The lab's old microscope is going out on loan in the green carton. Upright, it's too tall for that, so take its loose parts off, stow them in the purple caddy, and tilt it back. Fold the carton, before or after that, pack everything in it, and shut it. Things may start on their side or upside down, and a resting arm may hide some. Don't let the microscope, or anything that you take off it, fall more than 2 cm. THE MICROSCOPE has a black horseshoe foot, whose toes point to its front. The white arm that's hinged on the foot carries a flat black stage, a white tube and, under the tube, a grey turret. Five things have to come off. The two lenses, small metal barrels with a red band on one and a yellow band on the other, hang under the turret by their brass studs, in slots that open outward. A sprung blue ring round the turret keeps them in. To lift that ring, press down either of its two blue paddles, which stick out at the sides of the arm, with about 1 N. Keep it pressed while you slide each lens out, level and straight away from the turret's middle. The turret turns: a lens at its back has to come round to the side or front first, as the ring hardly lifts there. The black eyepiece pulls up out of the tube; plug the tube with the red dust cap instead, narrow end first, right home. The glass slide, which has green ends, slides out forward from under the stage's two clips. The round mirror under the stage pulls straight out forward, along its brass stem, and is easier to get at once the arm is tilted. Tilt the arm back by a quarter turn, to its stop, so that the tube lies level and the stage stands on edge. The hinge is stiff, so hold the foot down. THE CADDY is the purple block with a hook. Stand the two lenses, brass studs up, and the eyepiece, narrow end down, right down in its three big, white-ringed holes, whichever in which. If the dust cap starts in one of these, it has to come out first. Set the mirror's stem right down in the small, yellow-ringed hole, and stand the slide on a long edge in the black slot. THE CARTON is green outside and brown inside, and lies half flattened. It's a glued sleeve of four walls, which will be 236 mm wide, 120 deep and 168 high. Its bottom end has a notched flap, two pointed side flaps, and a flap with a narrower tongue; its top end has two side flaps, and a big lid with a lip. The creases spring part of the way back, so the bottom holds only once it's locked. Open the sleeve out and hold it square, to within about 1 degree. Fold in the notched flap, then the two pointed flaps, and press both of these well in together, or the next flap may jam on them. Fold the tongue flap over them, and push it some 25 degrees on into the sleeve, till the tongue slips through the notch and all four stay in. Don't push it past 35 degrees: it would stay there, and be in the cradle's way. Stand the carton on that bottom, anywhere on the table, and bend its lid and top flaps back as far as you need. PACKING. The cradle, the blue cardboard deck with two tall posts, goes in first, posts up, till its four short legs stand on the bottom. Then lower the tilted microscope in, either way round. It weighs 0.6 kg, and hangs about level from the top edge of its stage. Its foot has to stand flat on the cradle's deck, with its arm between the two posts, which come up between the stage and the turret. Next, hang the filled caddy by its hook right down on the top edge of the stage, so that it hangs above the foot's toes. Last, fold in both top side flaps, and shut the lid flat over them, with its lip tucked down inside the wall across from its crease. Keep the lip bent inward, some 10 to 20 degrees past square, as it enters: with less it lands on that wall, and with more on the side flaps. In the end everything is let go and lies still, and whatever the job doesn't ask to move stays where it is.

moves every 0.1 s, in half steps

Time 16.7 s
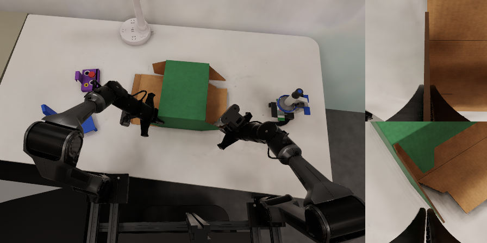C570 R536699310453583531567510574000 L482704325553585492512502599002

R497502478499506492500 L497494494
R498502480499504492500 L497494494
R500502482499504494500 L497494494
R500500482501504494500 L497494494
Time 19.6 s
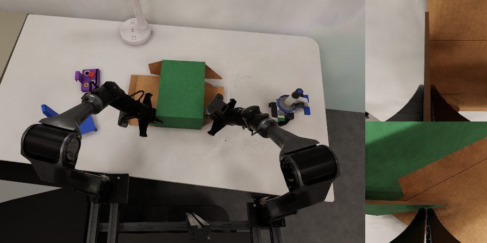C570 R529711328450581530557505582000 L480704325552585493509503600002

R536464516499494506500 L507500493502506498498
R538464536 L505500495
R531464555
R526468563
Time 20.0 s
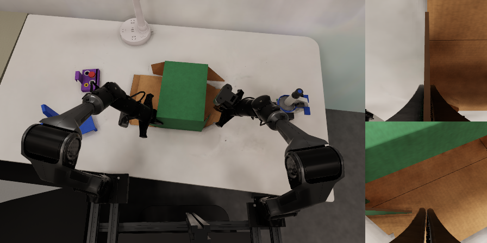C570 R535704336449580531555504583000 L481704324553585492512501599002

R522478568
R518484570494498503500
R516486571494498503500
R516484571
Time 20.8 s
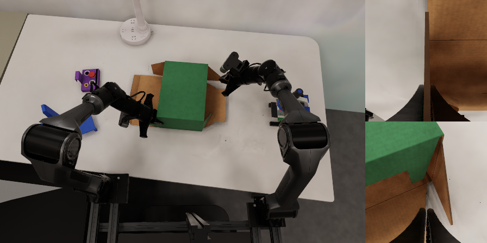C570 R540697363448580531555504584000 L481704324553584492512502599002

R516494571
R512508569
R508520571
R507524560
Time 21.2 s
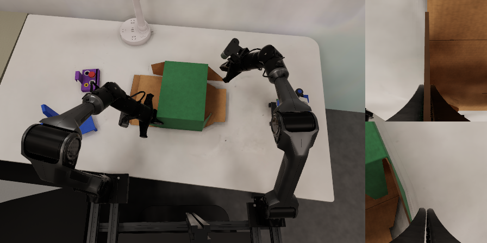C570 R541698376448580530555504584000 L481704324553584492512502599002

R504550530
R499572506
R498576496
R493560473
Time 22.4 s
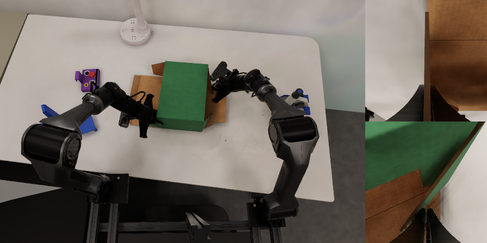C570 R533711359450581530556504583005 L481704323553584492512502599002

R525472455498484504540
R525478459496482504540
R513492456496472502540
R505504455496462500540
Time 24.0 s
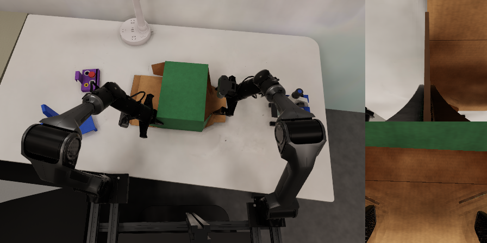C570 R537711344444583503512505599099 L481704323553584492512502599002

R501502492496494502500
R502502496
R502502496
R502502496
R501502494
R501502494
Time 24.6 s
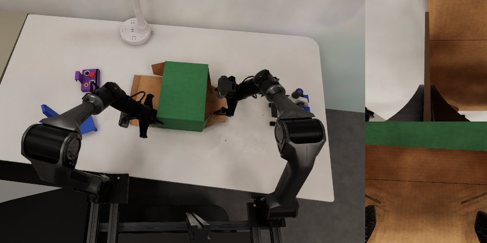C570 R537711344444583502511505599099 L481704323553584492512502599002

R502502496
hold
hold
hold
R480504498
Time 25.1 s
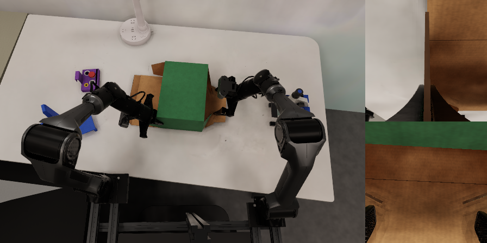C570 R537711344443582501510506599099 L481704324553584492512502599002

R458506499498498500500
R442506501498498498500
R432506502
R440506503
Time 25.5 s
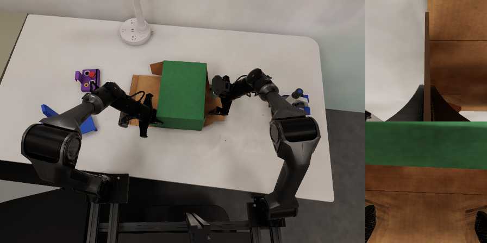C570 R531712345445583501509505599099 L481704324553585493510503599002

R441504499 L504496496
R481486494 L503496494
R517468492 L503496494
R545454491498502498460 L503496494
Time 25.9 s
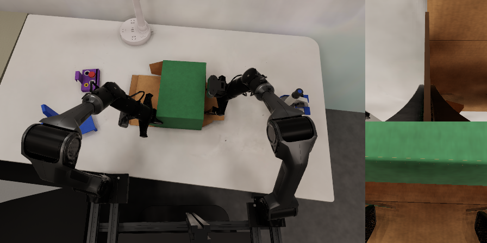C570 R529712344445583500509506599099 L481704324553585493510503600002

R563444490501506494460 L503498494
R562452493503508494460 L503498494
R552460494508514485460 L503496494
R543466493513522476460 L503498494
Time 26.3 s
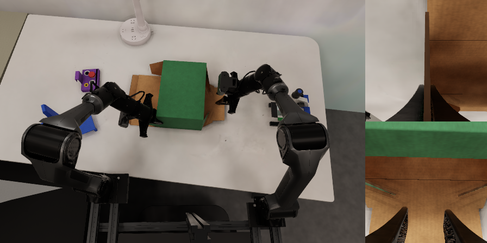C570 R539703343449586504513503599026 L481704324553585493510502599002

R536464500521528473466 L503498494
R531460508529530472482 L503498494
R525452511534530478500 L503498494
R523444511538530479500 L503498494
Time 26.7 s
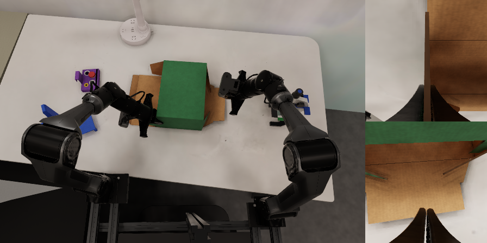C570 R544696343465591523527486595000 L481704324553585493511502599002

R520436512541528485500 L502498496
R518430512543526489500 L502498496
R513422511546524495500 L502498496
R509416507548522498500 L502498496
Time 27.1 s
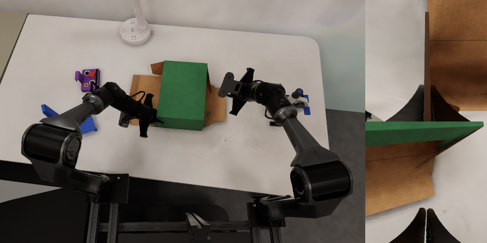C570 R546688343475586544536466587000 L481704324553585493511502599002

R502410502551518504500 L500498496
R498404498551514508500 L500498496
R491402493552508514500 L500498496
R486402488550504516500 L500498496
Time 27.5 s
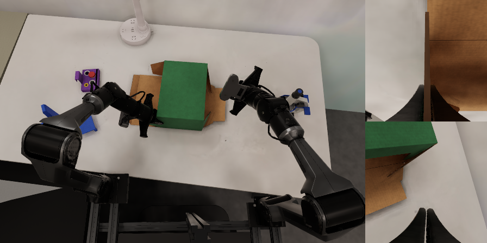C570 R547674343478569569543444571000 L481704324553585493511502599002

R489410489550504518500
R491418493551504520500
R511450521546512517500
R513470523533510510500
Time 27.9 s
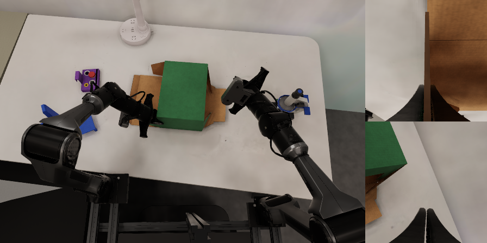C570 R546665343476549584550432554000 L481704324553584492512502599002

R510484517521506508500
R505492509507496509500
R521502528513498511500
R524504529513498511500
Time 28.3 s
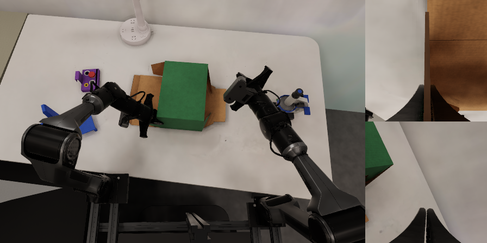C570 R549664346478543588553430548000 L481704324553584492512502599002

R522532532510492513500
R513556527500488514500
R511574525494486517500
R504552516496488515500
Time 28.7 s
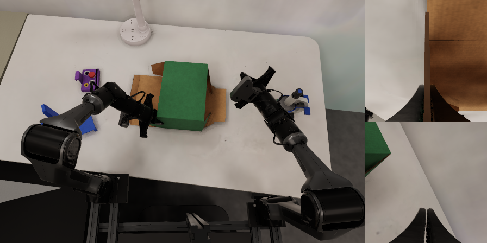C570 R553674351472542587554432550000 L481704324553584492512502599002

R496554502492486517500
R493562493486482520500
R495566489484482522500
R491574477479480525500
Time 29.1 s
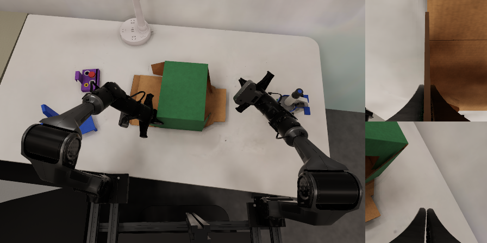C570 R554683351464545582555439557000 L481704324553584492512502599002

R488574469473480527500
R487554473479484525500
R484554464477484525500 L498500500500500496498
R485558455473484527500 L494500501499500490498
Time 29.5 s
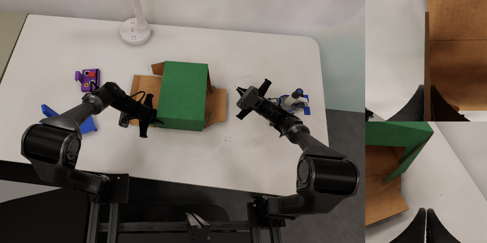C570 R554694346452550572557456570000 L481703324554584492512502599002

R483562446466482532500 L492500499498500486498
R483560440464482533500 L494502499498500484498
R482538454475488525500 L496504500497500488498
R483530456477490525500 L498504500497500488498
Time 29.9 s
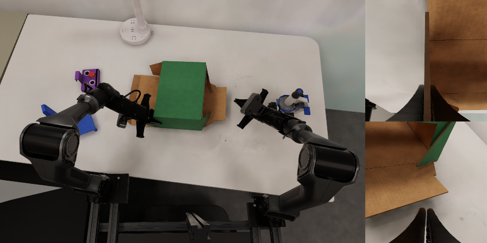C570 R553702339440554559556476579000 L480703324560580491513501599002

R485526457477490523500 L498504500497498488498
R487526455477490523500 L498504500497498488498
R488518463482492518500 L498506498497498492498
R486512467484494516500 L498506498497500494498
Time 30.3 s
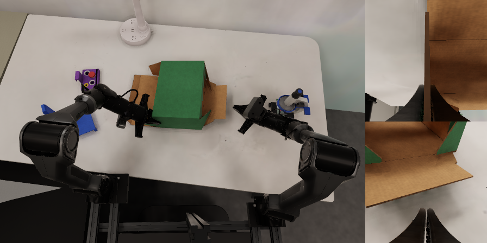C570 R553706334434555551554489583000 L479703324564576491513501599002

R487508471486494516500 L498504498497500494498
R489508471486494516500 L500504498497500494498
R489508471486494516500 L500504498497498494498
R489508473488496514500 L500506498497498494498
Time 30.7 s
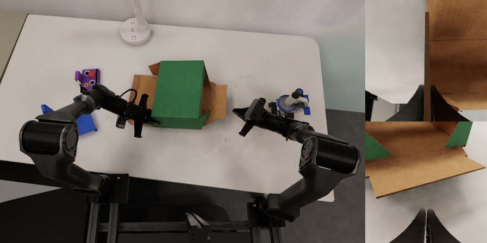C570 R552707331430554546553496585000 L479703324566575491513501599002

R487506473488496514500 L500506498495498495498
R489506473488496514500 L498504500495500495498
R489504477489496513500 L500504500
R490500483493496511500 L500504498
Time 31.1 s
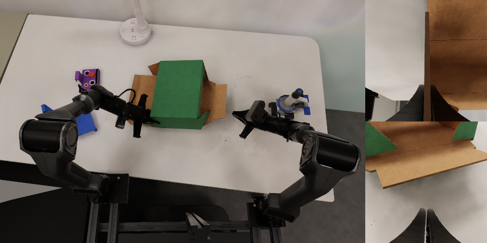C570 R552708328428554543552502585000 L478703324567573490513501599002

R490498487495498509500 L502504500
R491498489497498506500 L502504500
R491496489497498506500 L502504500
R491498489497498506500 L502504500
R491496491497498506500 L502504500
R491496491497500506500 L502504500
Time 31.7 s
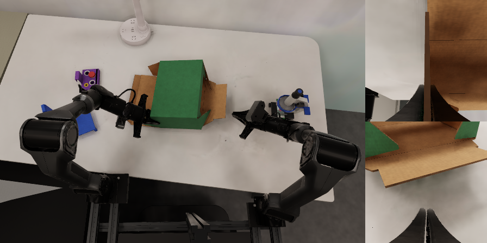C570 R552709328427554542552503586000 L478703324568573490513501599002

R491496491497500506500
R491496491497498506500
R491496491497498506500
R491496491497498506500
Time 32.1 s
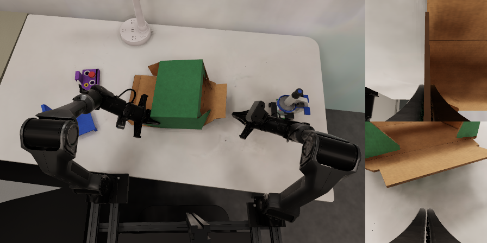C570 R552709328427554542552503586000 L478703324568573490513502599002

R491496491499498506500
R491496493499500506500
R491496493499500506500
R491496493499500506500
R491496493499500506500
R491496493499500506500
R491496493499500506500
R491494495499500506500
R491494495499498506500
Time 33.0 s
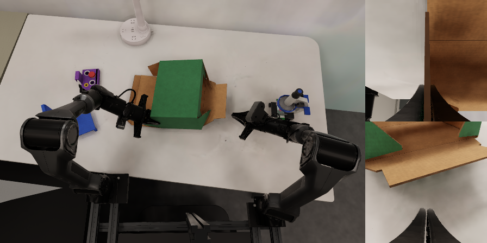C570 R551709327427554542552505585000 L478703324568573490513502599002

R494494497
R496496498
R496498498
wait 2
R473500497
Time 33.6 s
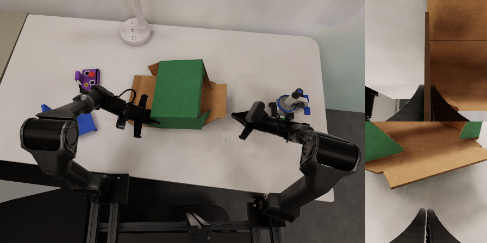C570 R551708327426553541552505586000 L478703324568572490513502599002

R449500498500498504500
R437486499
R442472501502502502500
R452452504
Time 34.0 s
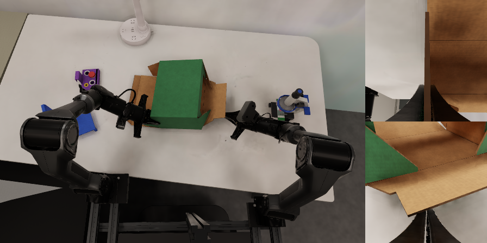C570 R542706327425552541550505586000 L478703324568573490513502599002

R454440505
R448438504
R440440507
R433448510500500502500
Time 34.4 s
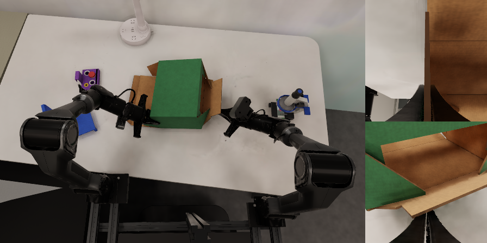C570 R535700327427555542553506585000 L478703324568572490512503599002

R421448509503498506500
R408454507505496507500
R404460505505494509500
R418474506505496507500
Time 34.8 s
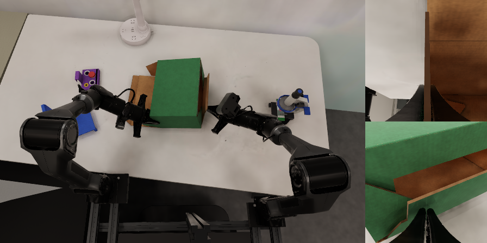C570 R524697329428555542553506584000 L478703324568572490511503599002

R430482504503496508500
R438488503503496508500
R442492503505494505500
R454490501505494505500
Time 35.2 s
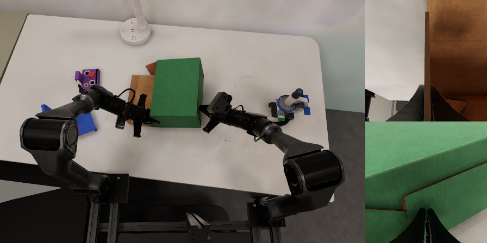C570 R518698330428555543555507583000 L477704325567573491510503599002

R452488500505492505500 L504496496
R447488494505490505500 L505496491
R445490492505490505500 L507496491
R446490488505488507500 L507496489502506498498
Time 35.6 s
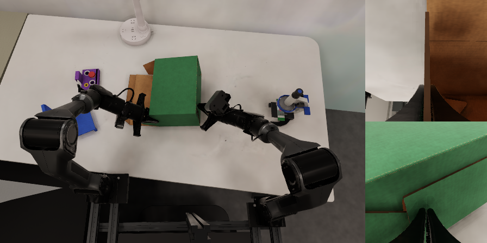C570 R517698332430555546558506581000 L477704326567574493508503600002

R444490485505486507500 L509494487502508496498
R440490483505484505500 L510496485502508496498
R437492481505484505500 L510496485502510496498
R435492479503482506500 L510496485502510496498
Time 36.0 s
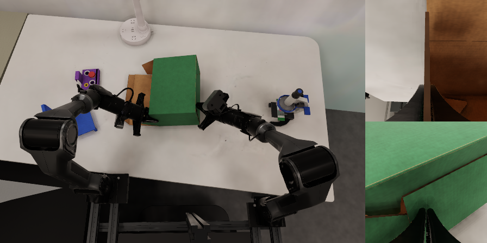C570 R515699333430554547559506581000 L476704326567574493506503600002

R439490477503482506500 L512494482502510496498
R443490477503482506500 L512496482502512496498
R444490472503482508500 L514496480504512496498
R444490472503480508500 L514496480504512496498
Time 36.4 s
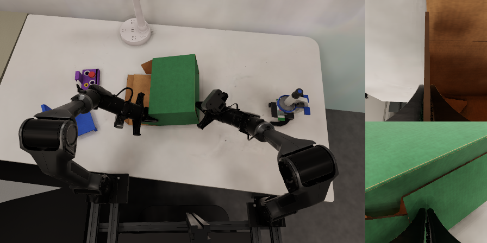C570 R515699334431555548559505580000 L476704327567574494505504600002

R444490472503480508500 L514496480504514496498
R444490470503480508500 L514496480504514496498
R446490470503480508500 L514496480504514496498
R446488470503480508500 L514496480504514496498
R438490471503480508500 L514496480504514496498
R432492472503480508500 L514496480504514496498
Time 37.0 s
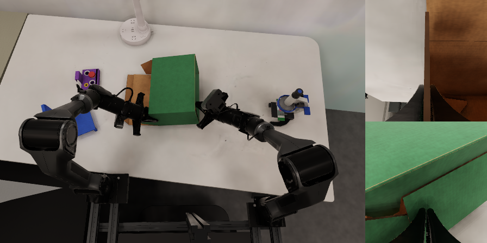C570 R514699334431554548560505580000 L476704327567574494505503600002

R428492472503480508500 L514496480504514496498
R428492472503480508500 L514496480502514496498
R435488476505482507500 L514496480502512496498
R435486476505482507500 L514496480502512496498
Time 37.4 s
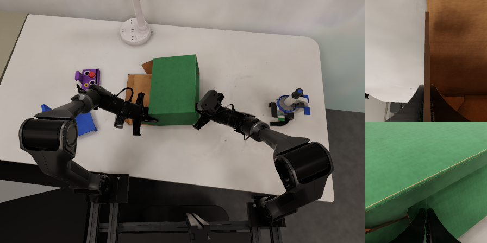C570 R511700334430555546558506581000 L476704327567574494506503600002

R439486475503482508500 L514496480502512496498
R449486478503484508500 L514496480502512496498
R459490481503488506500 L512496482502510496498
R461490480503488506500 L512496480500510496498
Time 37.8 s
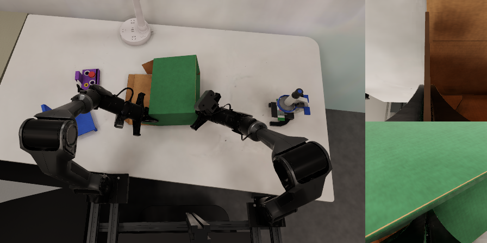C570 R508700333429554545557505582000 L476704326567574494507503600002

R461490480503488506500 L512496480500510496498
R461490480503486506500 L512496482502510496498
R461490480503486506500 L512496480500510496498
R461490480503488506500 L512496480500510496498
R461490480503488506500 L512496482502510496498
R461490480503486506500 L512494482502510496498
R461490480501486506500 L512496480500510496498
R461490478501486506500 L512496482500510496498
R487480473503488506500 L512496482502510496498
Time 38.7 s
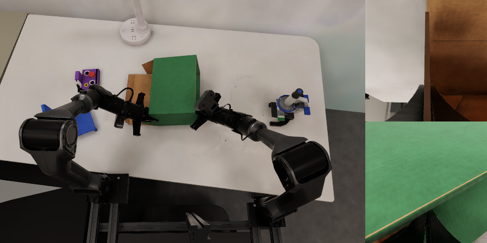C570 R508700333429554545557506582000 L476704326567574494507502600002

R514468466503486506500 L512496480502510496498
R537460459503486506500 L512496480500510496498
R552454460503488506500 L508496485500506496498
R556456465502492504500 L503496490
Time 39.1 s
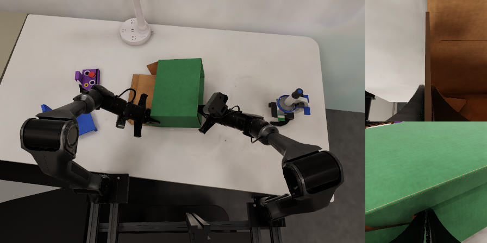C570 R516695328426552543553506585000 L478704325567574491512501599002

R551462470500494504500 L501496492
R541468475500494502500 L499496494
R526478485 L500496496
R523482487 L500496496
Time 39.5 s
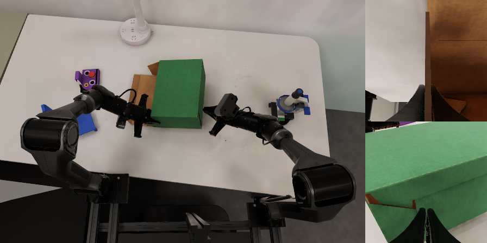C570 R522691325425552541551506586000 L478704324567574491512501599002

R523484489 L498496496
R523484489 L498496496
R521486489 L498496496
R517486490 L498496496
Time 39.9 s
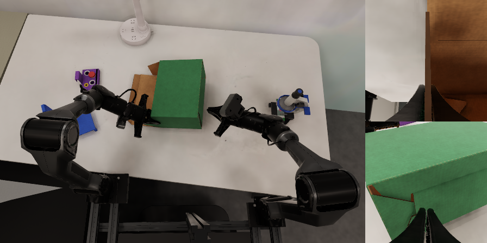C570 R526689324424552540551507586000 L478704324567574491513501599002

R517486492 L498496496
R515486492 L498496498
R515488492 L498496498
R511490493
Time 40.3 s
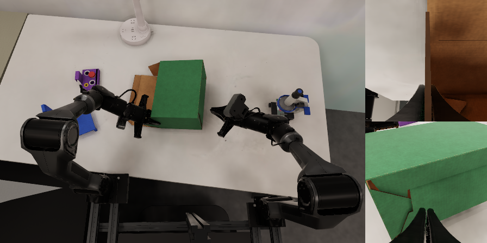C570 R528688323424551540550507586000 L479704324568573490513501599002

R505492493
R502494496
R502494496
R502494496
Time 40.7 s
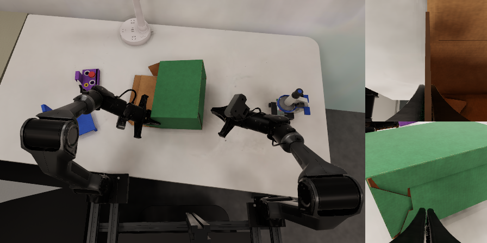C570 R529688323424551540550507586000 L479703323568573490513502599002

R502494496
R502494498
R502494498
R500496498
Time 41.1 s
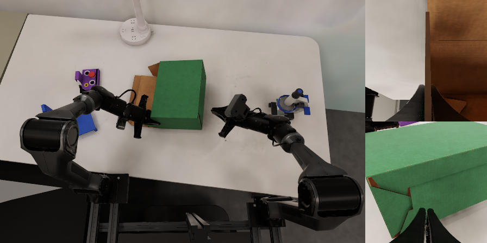C570 R529687323424551540550507586000 L479703323568573490513502599002

R500496498
hold
R500496498
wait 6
L498474502505500505498
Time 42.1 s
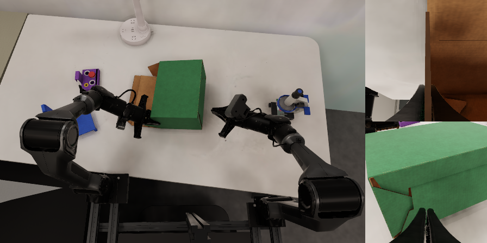C570 R529687323424551540550506586000 L478703323568573490512502599002

L498444502510500513498
L498434516524506513498
L500434530536514512498
L497454543545522509498
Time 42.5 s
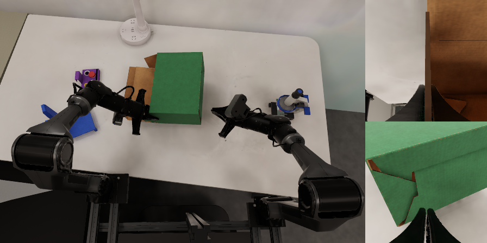C570 R529687323424551540550506586000 L478694326563577498512494599002

L496472551549526506498
L495482557551528506498
L494484565555528506498
L490486568555526508498
